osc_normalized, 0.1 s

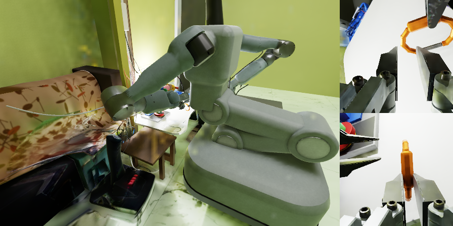R 181 -206 65, 82 14 -56, -6 -94 -33, 11. L 215 -177 85, 14 -88 -46, -58 30 -75, 18. Camera -223 800 567, 44 -77 -46, -87 -49 -1

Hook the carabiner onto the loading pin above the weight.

[0.000, 0.000, 0.000, 0.000, 0.000, 0.000, 1.00, 0.009, 0.067, 0.025, -0.013, -0.057, 0.010, 0.64]
